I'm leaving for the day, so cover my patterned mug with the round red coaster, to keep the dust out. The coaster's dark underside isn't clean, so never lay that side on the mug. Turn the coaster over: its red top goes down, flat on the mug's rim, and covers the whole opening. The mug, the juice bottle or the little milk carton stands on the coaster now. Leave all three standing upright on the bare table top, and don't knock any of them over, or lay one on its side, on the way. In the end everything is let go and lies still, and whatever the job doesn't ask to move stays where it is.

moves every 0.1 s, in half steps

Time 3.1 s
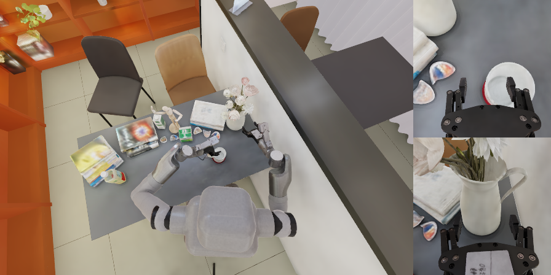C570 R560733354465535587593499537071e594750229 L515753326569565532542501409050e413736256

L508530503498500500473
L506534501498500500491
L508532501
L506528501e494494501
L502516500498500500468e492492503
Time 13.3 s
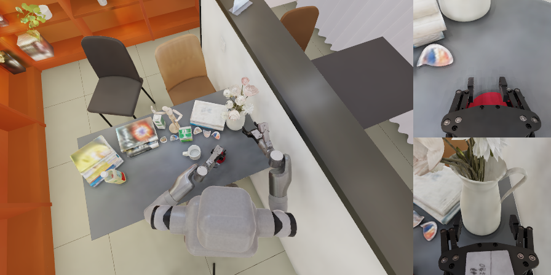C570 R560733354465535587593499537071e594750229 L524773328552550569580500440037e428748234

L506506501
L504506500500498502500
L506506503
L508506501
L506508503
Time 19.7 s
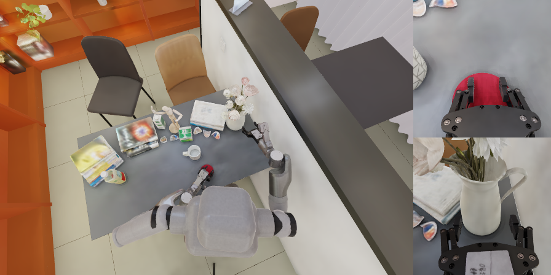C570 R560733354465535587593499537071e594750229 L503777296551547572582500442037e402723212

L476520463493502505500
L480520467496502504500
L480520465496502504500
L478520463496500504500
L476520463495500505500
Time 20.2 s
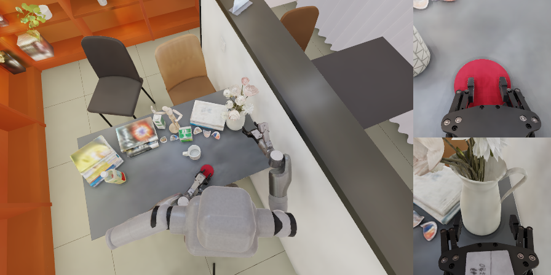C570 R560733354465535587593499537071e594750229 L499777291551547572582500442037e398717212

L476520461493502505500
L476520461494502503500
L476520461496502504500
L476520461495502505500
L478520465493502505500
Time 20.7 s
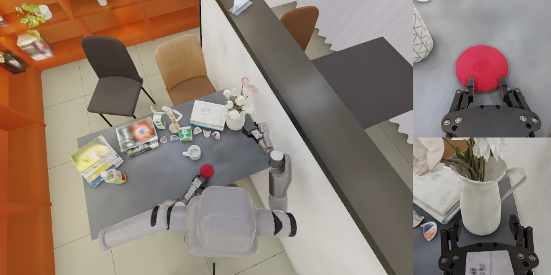C570 R560733354465535587593499537071e594750229 L494777285551547572581500442037e394710212

L478520465494502503500
L478518465
L478512467
L478512467
L478512467
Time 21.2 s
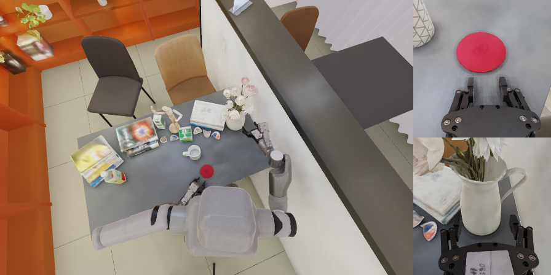C570 R560733354465535587593499537071e594750229 L490778279551548571581499442037e391704214

L478512465
L478512465
L481512470
L481512470
L480512465
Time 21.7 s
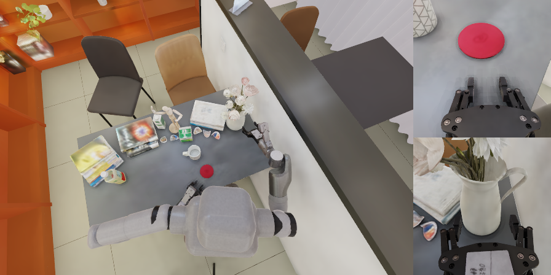C570 R560733354465535587593499537071e594750229 L486778273551548571581500442037e389699217

L478512463
L478512463
L478512465
L478512465
L478512465
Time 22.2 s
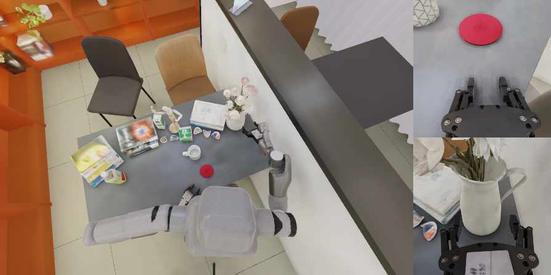C570 R560733354465535587593499537071e594750229 L482778267551548571581500442037e387695219

L480512467
L488494479500500502500
L495476489502500498500
L493454473511490491500
L485440454518480488500
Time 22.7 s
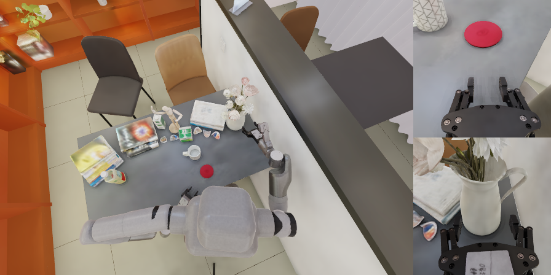C570 R560733354465535587593499537071e594750229 L479771263549541577584501446037e387693220

L479446435516474488500
L479446437516472488500
L489472460489468454500
L498496482463468419500
L500500500460468409500
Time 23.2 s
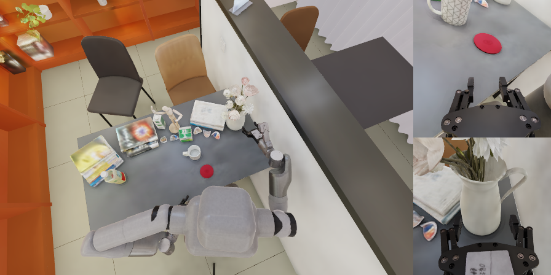C570 R560733354465535587593499537071e594750229 L475763253539532586588460475037e389694211

L500498502460468409500
L502496502460468409500
L496492502455460398500e507482473
L487484507448448377500e505482478
L482478514442436358500e502484486
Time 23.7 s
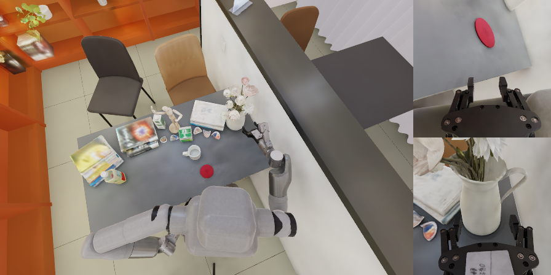C570 R560733354465535587593499537071e594750229 L479767250546537581561421502037e390694208

L469478510456436376500e509492475
L454474513472432396500e516502464
L440478511485434422500e521508454
L437490505496442447500e526512447
L449504492501460472500e528514449
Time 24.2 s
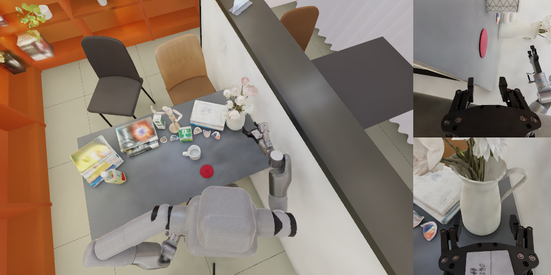C570 R560733354465535587593499537071e594750229 L474766249536528589511404526037e393695202

L478516479503484494500
L493512487502494500500
L495510487502494500500
L493510487504494500500
L494512485502494500500
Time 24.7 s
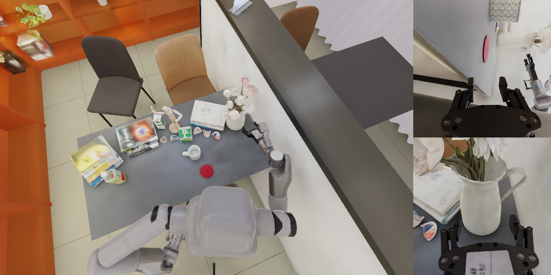C570 R560733354465535587593499537071e594750229 L472769245530526592507403525037e398696195

L493510487502494500500
L495508489
L495508491502496500500
L495508491
L497508494502496500500
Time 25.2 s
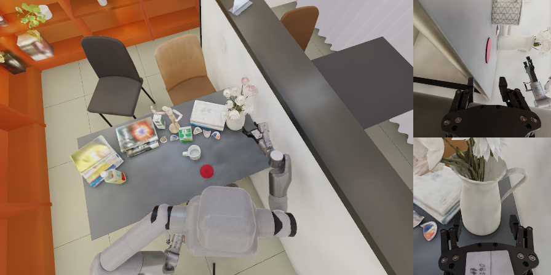C570 R560733354465535587593499537071e594750229 L471771242526525593506403524037e401697191

L497506494
L496504496502496500500
L495506495e514498482
L497506494502496500500e516498480
L495506491
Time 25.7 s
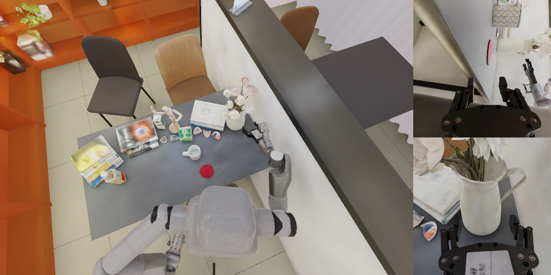C570 R560733354465535587593499537071e594750229 L470772241524523594506403523037e403698188

L497504494502498500500
L498502496
L498504496502496500500
L498504496
L496506496502496500500
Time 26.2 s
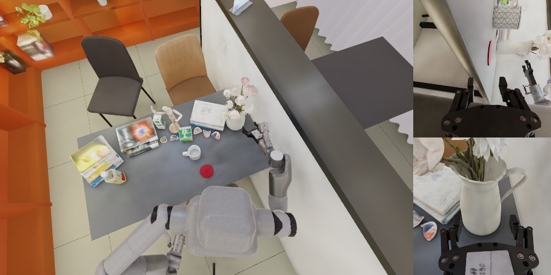C570 R560733354465535587593499537071e594750229 L470773239522522595505403522037e405699186

L496506496502496500500e523496476
L498504496502496500500e523496475
L496504496
hold
hold
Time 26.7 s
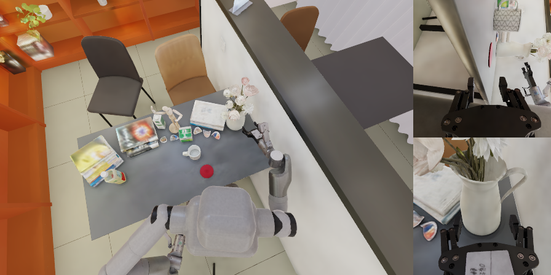C570 R560733354465535587593499537071e594750229 L469774239520521596504402521037e408698184

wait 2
L501474506507508507500
L503450512513514514500
L510448533515524514500
L518456552513530514500
L521456565516530514500
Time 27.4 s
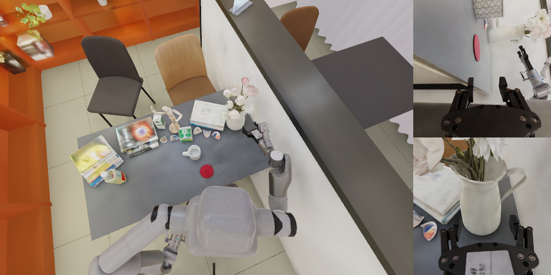C570 R560733354465535587593499537071e594750229 L472764246535515593518402509037e399694193

L521452565519530512500
L521454565519530512500
L523454565519530510500
L523454565519530508500
L521454565519530510500
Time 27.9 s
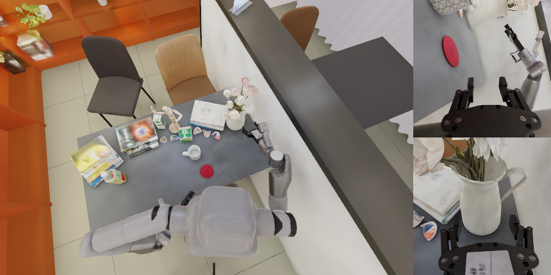C570 R560733354465535587593499537071e594750229 L478754262557506582527404488037e389692211

L513470540539520545500
L506486515561510578500
L496498504570502589500
L491496505583502600500e540472378
L487494507595500616500e575458320
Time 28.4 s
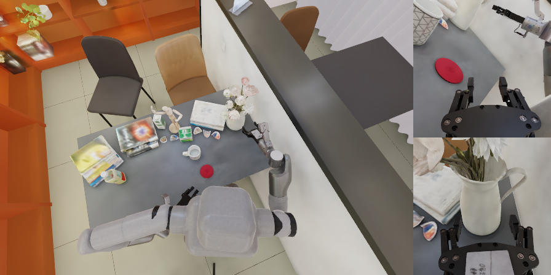C570 R560733354465535587593499537071e594750229 L482751264564503577560437452037e388690212

L479498508607498635500e580458328
L476512517585500615532e553464389
L479516524564504592532e527474443
L486518533541506563522e503486490
L498514532515508530505
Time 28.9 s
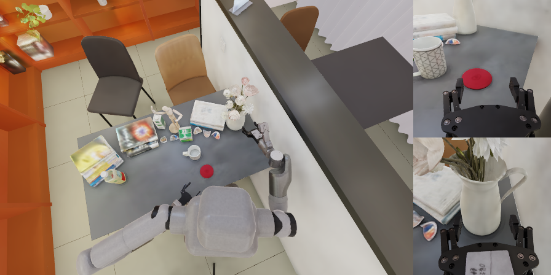C570 R560733354465535587593499537071e594750229 L482754267565510575576498435068e393686200

L512508519499510508500
L516510516496512504500
L518512518495512505500e474510563
L518512520497512506500e473510573
L520512516495514505500
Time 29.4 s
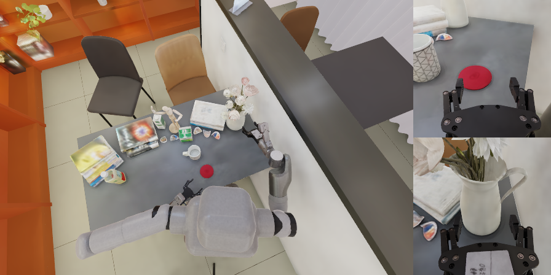C570 R560733354465535587593499537071e594750229 L485758272571517568569500428069e388688213

L516512514496512504500
L518510514496512504500
L516514518495512505500e490504551
L518512520497512508500e490504551
L518512518497514508500
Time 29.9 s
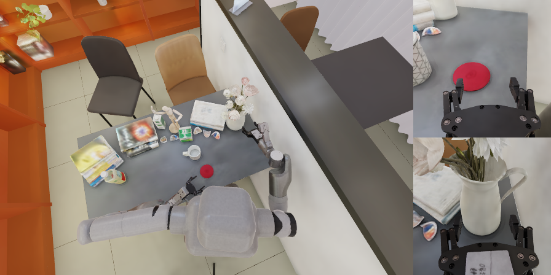C570 R560733354465535587593499537071e594750229 L489763276576524560562500421069e386689222

L516508516496510504500
L516510518497510506500
L516512520497510506500
L516512522497510506500
L516514522497510506500
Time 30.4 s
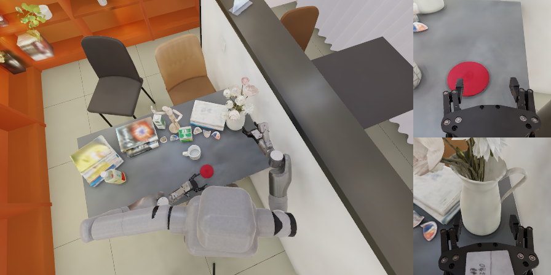C570 R560733354465535587593499537071e594750229 L493767279580531551553500415069e386692223

L514510520497510506500
L516508522497508508500
L518506522497510508500
L521502525497510508500
L521504525497510508500
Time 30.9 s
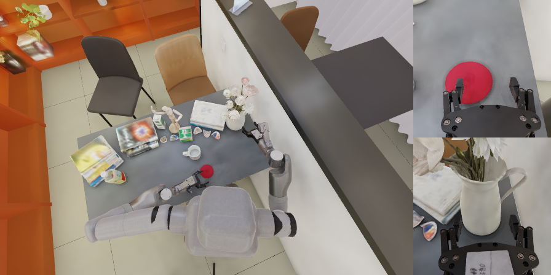C570 R560733354465535587593499537071e594750229 L497770284582540541545500411069e387698222

L523502525495510507500
L516498520498506504500
L516496520500508504500
L518506516497510508500
L521504525499510510500
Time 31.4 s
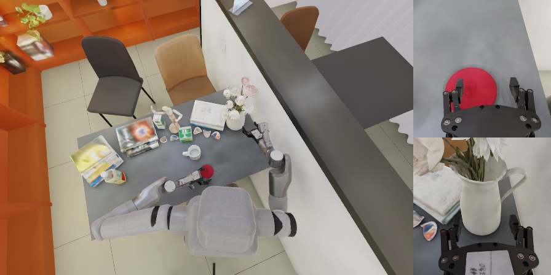C570 R560733354465535587593499537071e594750229 L501772288582547533537499407069e390706223

L521504525499510510500
L521502527499510508500
L514500520500506504500
L514500518500506504500
L515506514499508508500
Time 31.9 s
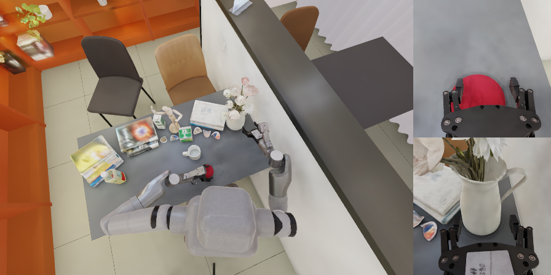C570 R560733354465535587593499537071e594750229 L504774291581553526531499405069e393715225

L518504518499508508500
L516502518499508506500
L514502518500508504500
L513502514499506506500
L511502511499504506500
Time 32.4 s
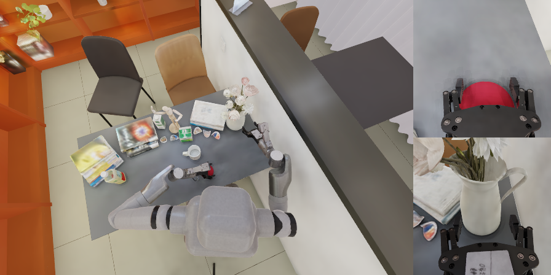C570 R560733354465535587593499537071e594750229 L508776295578559519524499403069e397722231

L511500511500506504500
L509502509
L505504507
L502508500
L502510500
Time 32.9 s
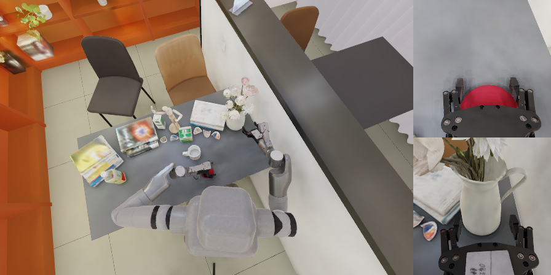C570 R560733354465535587593499537071e594750229 L509777296578560518522500403069e398725233

L502508500
L502506500
L500508500
L502508500
L502508498
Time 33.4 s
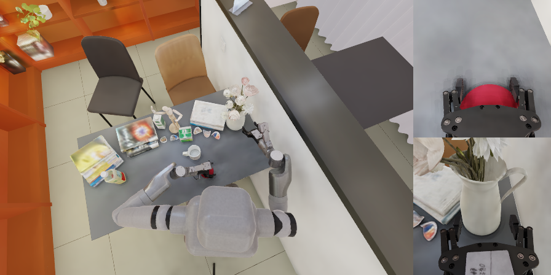C570 R560733354465535587593499537071e594750229 L509779296578560518522500403069e399725233

L500508498
L498512498
L498514498
L498516498
L496516498
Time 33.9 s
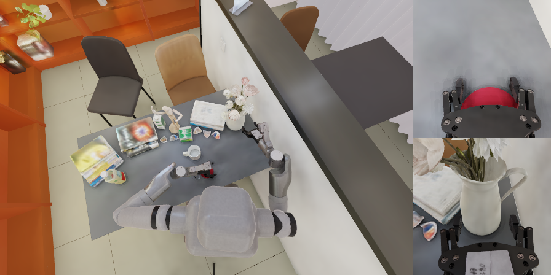C570 R560733354465535587593499537071e594750229 L510779297579559518522500402069e399726233

L494514497
L492514497
L492514497
L492514497
L492514497
L492514497
L492514497
L487518494496498504500
L479522491494496503500
L472522483494498503500
L469522474495498505500
L469522468495498505500
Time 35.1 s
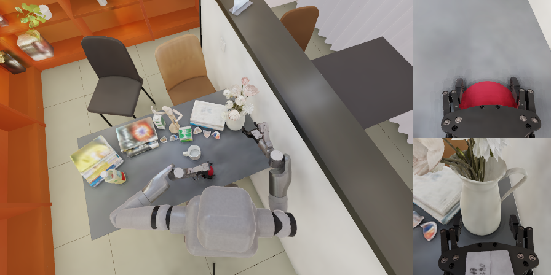C570 R560733354465535587593499537071e594750229 L508779295580558519524500403069e397723231

L475522471495500505500
L475522469495500505500
L472522465493500505500
L470522460493502507500
L475522469495502507500
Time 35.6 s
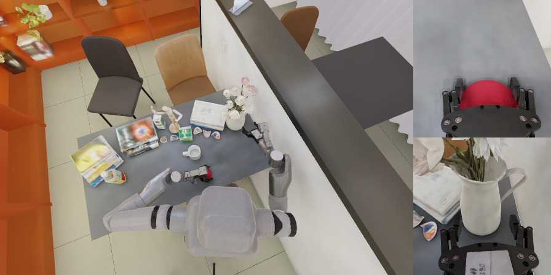C570 R560733354465535587593499537071e594750229 L504779290579558519523500403070e394717228

L475522469495500505500
L472522465493500505500
L468522460493500505500
L473522469493500505500
L476522467493500505500
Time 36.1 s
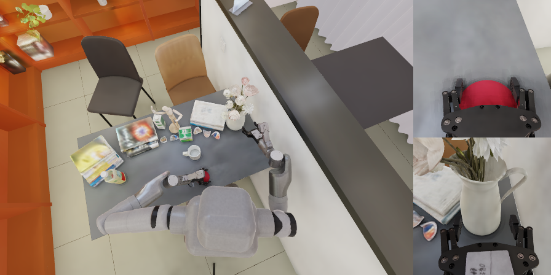C570 R560733354465535587593499537071e594750229 L501779285580557520524500403070e390710227

L472522465495500507500
L470522460493502507500
L474522465493502505500
L474522467495500505500
L472522465493500507500
